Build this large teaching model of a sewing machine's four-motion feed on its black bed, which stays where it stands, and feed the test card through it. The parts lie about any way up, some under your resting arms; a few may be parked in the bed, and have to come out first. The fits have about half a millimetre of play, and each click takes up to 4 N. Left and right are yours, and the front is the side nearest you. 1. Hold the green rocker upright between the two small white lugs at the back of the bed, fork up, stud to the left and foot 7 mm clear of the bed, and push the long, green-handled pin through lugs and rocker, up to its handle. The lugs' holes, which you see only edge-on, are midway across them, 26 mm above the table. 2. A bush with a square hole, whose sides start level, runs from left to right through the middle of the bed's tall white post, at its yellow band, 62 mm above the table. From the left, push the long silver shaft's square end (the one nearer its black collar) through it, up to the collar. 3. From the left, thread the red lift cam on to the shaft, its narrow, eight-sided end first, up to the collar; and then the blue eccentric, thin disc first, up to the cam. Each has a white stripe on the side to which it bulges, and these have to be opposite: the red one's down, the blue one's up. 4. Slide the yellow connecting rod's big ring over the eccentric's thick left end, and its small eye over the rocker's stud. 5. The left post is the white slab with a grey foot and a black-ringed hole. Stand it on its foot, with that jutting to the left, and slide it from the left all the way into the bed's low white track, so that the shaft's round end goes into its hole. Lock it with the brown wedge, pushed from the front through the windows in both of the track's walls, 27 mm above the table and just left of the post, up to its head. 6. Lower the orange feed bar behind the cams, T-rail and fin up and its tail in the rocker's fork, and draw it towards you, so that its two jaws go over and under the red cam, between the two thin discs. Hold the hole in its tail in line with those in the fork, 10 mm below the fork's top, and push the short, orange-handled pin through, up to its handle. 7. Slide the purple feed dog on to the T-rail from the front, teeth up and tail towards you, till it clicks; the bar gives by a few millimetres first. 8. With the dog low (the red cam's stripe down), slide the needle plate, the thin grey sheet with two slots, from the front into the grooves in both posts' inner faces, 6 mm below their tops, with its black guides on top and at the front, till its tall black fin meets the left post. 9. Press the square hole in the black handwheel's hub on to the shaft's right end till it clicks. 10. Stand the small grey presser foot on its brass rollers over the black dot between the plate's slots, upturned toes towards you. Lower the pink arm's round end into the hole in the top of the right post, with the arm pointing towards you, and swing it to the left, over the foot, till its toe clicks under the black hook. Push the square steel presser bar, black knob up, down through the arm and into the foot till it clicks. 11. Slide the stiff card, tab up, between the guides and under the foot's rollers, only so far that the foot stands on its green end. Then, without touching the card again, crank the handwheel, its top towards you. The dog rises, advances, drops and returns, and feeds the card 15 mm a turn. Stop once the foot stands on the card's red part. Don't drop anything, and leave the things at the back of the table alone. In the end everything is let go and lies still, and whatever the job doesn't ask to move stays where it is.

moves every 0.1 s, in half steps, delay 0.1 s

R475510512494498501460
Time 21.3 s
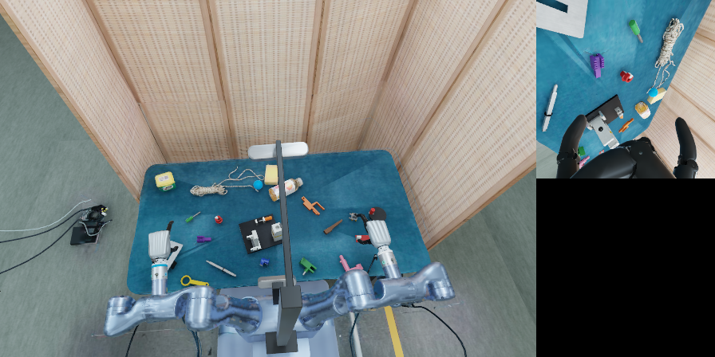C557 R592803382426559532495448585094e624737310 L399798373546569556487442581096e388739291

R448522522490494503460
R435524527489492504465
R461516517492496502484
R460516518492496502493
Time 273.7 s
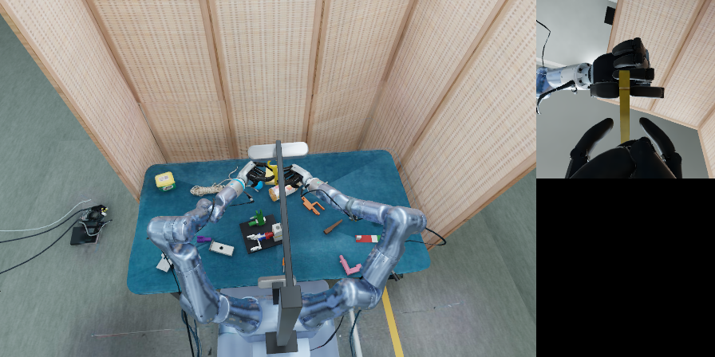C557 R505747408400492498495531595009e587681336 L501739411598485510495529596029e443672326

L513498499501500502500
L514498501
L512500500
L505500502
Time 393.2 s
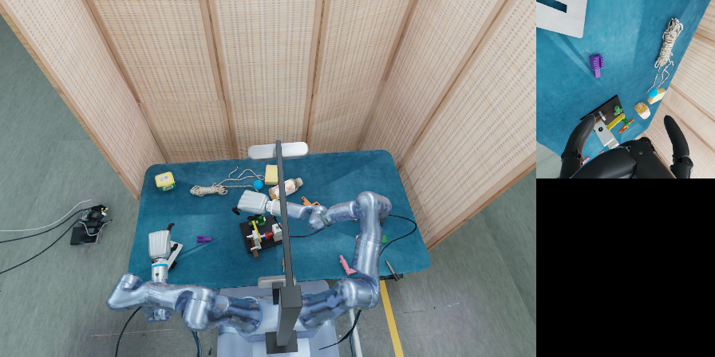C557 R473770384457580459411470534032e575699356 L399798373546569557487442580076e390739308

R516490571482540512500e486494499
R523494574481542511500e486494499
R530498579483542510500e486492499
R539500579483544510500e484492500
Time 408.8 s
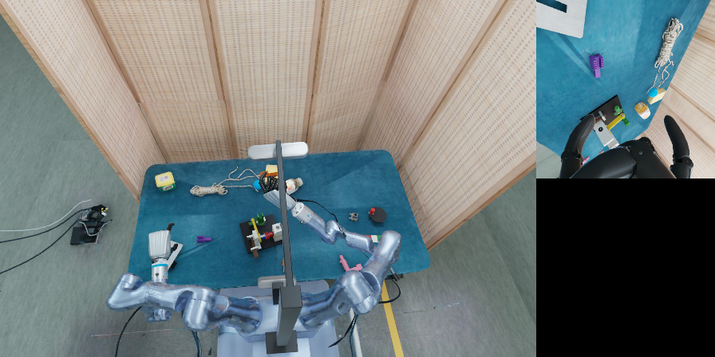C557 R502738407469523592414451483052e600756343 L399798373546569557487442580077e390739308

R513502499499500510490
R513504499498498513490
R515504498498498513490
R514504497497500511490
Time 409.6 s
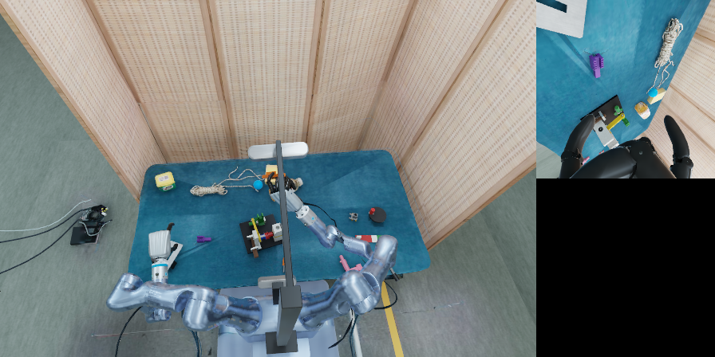C557 R507738407463521591424437484052e598761341 L399798373546569557487442580077e390739308

hold
hold
hold
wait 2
L525486511497506495460
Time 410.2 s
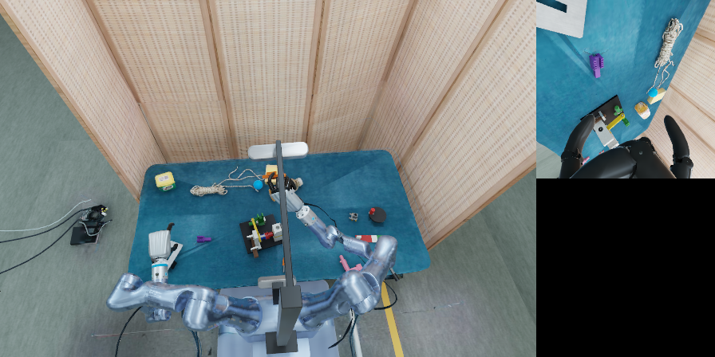C557 R508739407463521590425436484052e598761341 L399798373546569557487442580077e390738308

L548472521496510489460
L558462527498512488476
L537478516498508492500
L537478518496508493500
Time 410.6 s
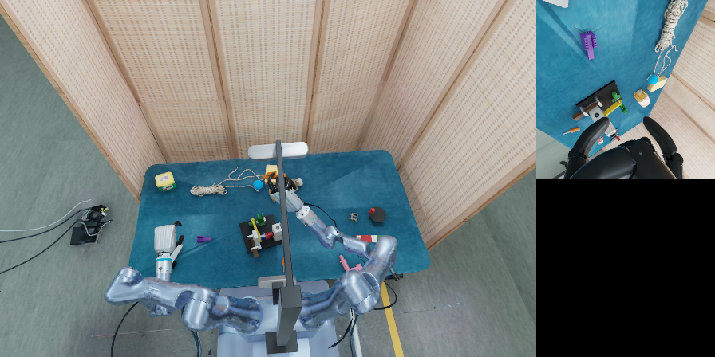C557 R508739407463521590425436484052e598761341 L407793377553566553488444582036e390734311

L549472523497510490500e500464509
L559464529498512488500e502460512
L539476517498508492500
L537476518498510492500
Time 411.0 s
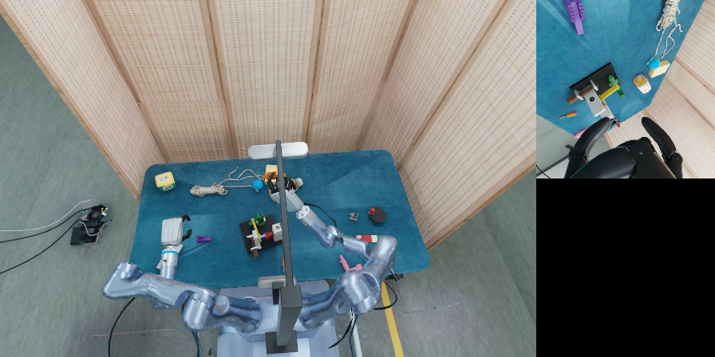C557 R508739407463521590425436484052e598761341 L418787381562563547490447584034e390727315

L548472521496512489500
L558464527496512489500
L537476518496506493500
L537476518498508492500
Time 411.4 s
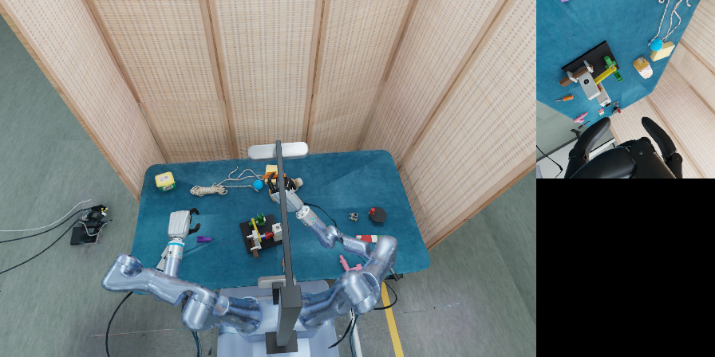C557 R508739407463521590425436484052e598761341 L426782385569560541492450586034e392722318

L547472522497510490500
L559464529498512488500
L537478518498508492500
L537478518498508492500
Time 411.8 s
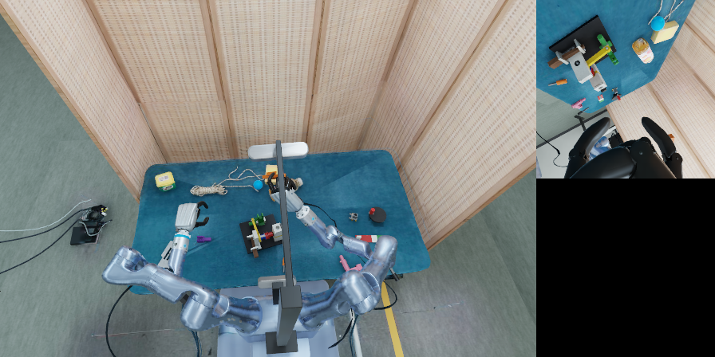C557 R508739407463521590425436484052e598761341 L435777389576555535495452587034e394716321

L547472522496510489500
L561462528496512489500
L537478516497508495500
L539476517498508492500
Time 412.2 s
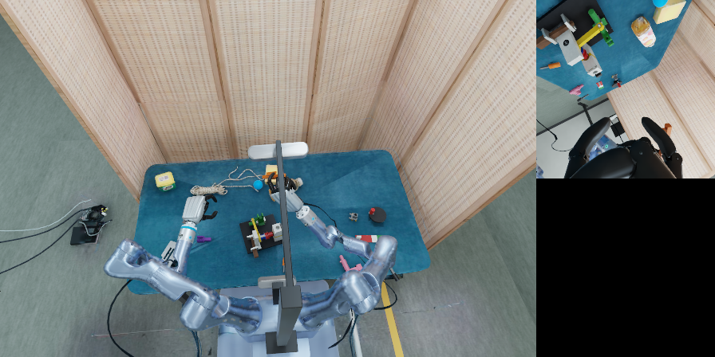C557 R508739407463521590425436484052e598761341 L446771394582550528498454589034e397710325

L548472524496510489500
L561462528498514488500
L537478516499508494500
L537478516498508492500
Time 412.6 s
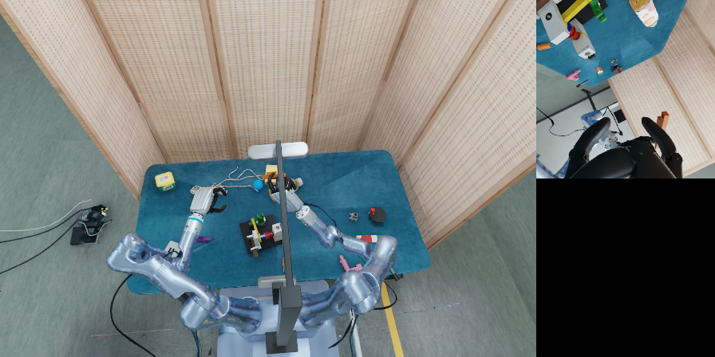C557 R508739407463521590425436484052e598761341 L454766398587545522500456590034e400706327

L548474524496510489500
L559464529496512489500
L537478518497508495500
L537476518499508494500
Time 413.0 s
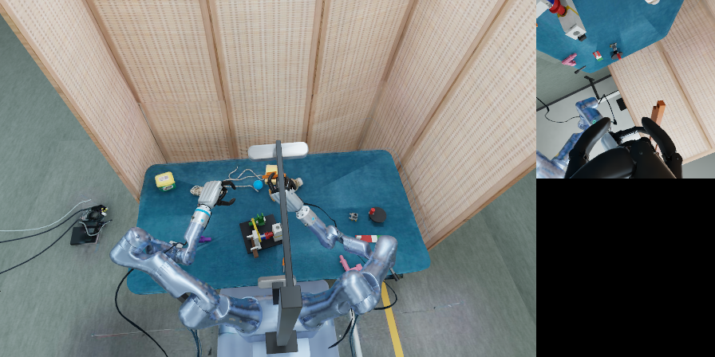C557 R508739407463521590425436484052e598761341 L463760402591539515503458591034e404703330

L548472524496510489500
L560462526498512488500
L537478516499506494500
L537478518498508492500
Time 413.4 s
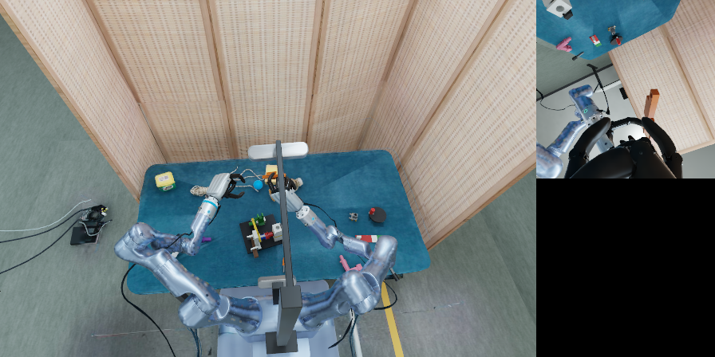C557 R508739407463521590425436484052e598761341 L473755406594532508506460591034e407700332

L548474524496510489500
L557468524497512490500
L541480516498508492500
L534486511499506494500e505506509
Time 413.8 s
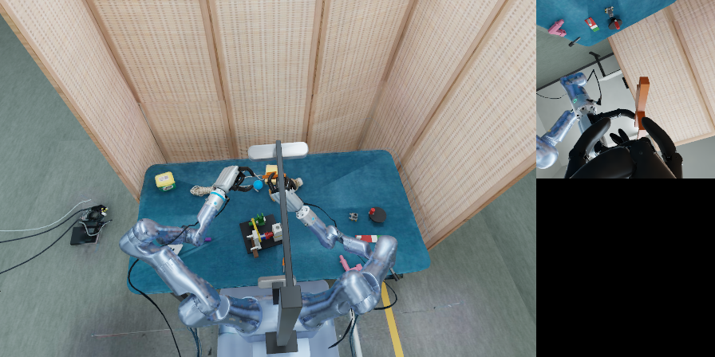C557 R508739407463521590425436484052e598761341 L482749411597525501510461591034e410699335

L533490509497504495500
L532490508498504497500
L525494509498504497500
L522496506
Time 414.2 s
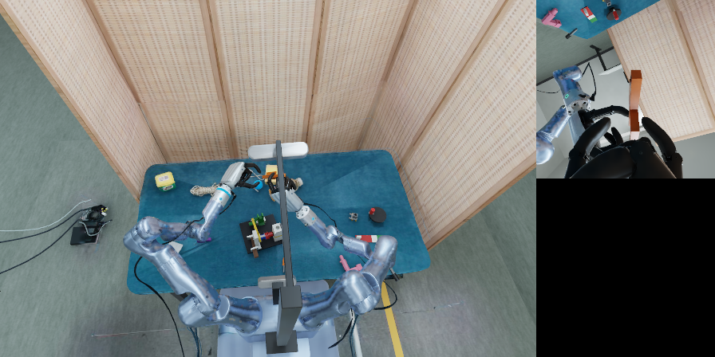C557 R508739407463521590425436484052e598761341 L487747412597523498511462592034e412699336

L518496504498502497500
L515496503
L514496504
L516496505499502498500
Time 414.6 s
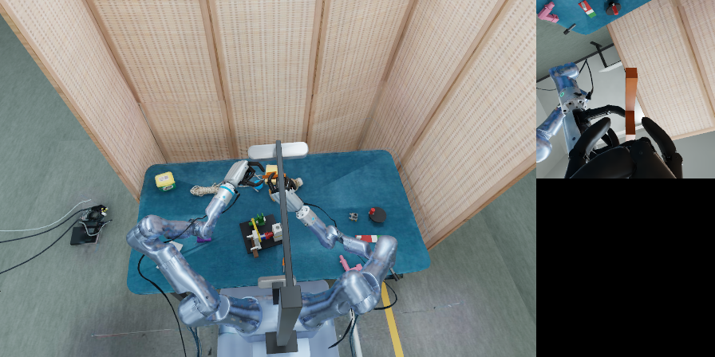C557 R508739407463521590425436484052e598761341 L490746413598521497511462592034e413700338

L515496503
L508498502
hold
hold
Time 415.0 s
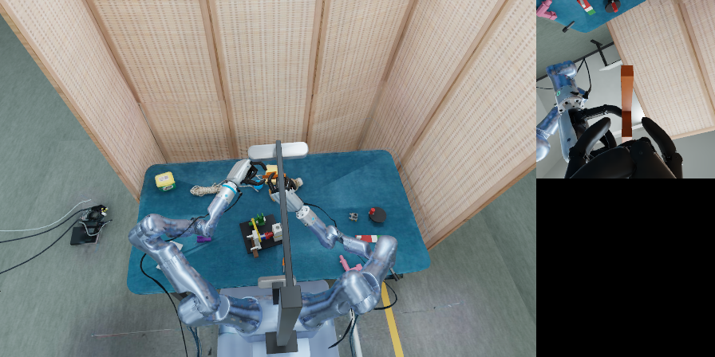C557 R508739407463521590425436484052e598761341 L493746414598520496512462592034e414700339

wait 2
L507502501502502499500
L513504499
L515502498
L514500501
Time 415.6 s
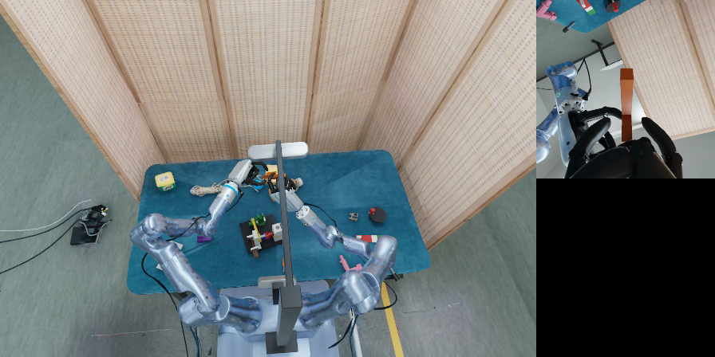C557 R508739407463521590425436484052e598761341 L494746414598520495513462592034e414701340

L514502501
L514502501502502499500
L514500501
L516500500
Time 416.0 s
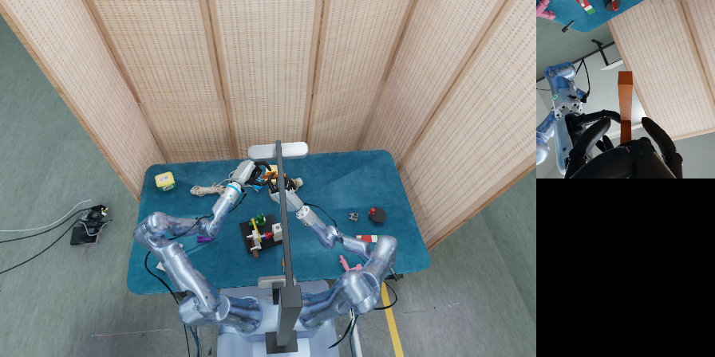C557 R508739407463521590425436484052e598761341 L497747414598520494513461591034e416702341

L516500500
L513502502502502499500
L513502502
L513502499
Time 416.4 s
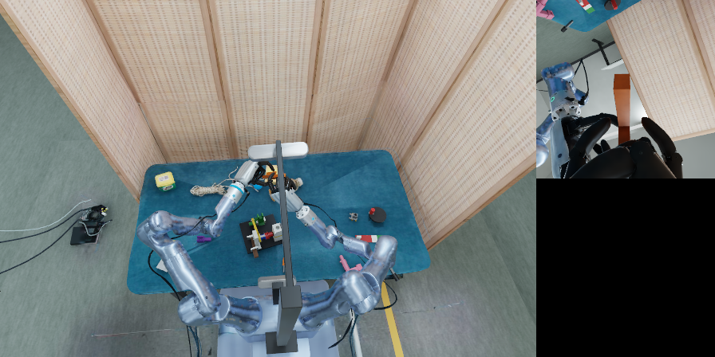C557 R508739407463521590425436484052e598761341 L500747414598520494514461591034e417703343

L512500498
L506500499
hold
hold
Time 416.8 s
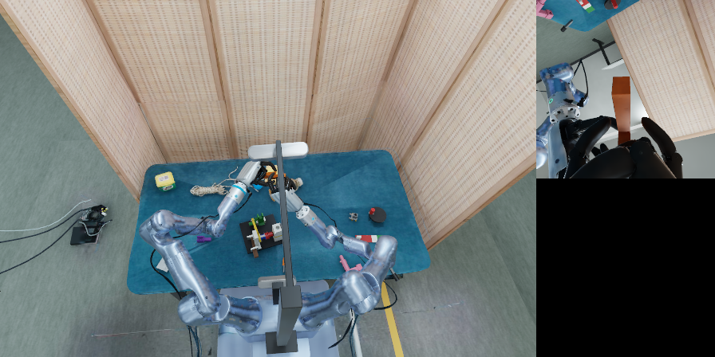C557 R508739407463521590425436484052e598761341 L502748414598520493514461591034e418704344

hold
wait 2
L500500500500500500468
L500500500500500500468
L500498500500500500493
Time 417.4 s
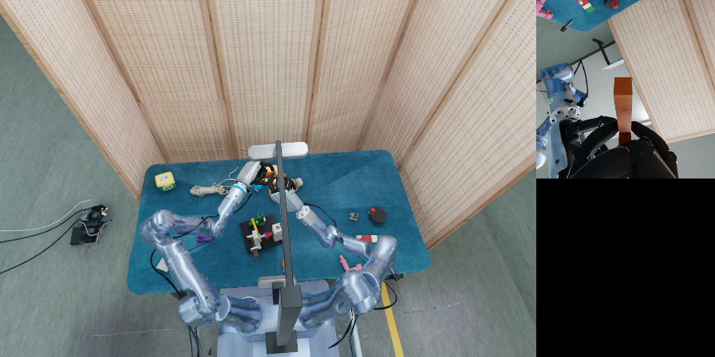C557 R508739407463521590425436484052e598761341 L502748414598520493514460591011e418704344

L500498500500500500493
L500498500500500500493
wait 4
R500500500500500500525
R500500500500500500525
R500500500500502500519
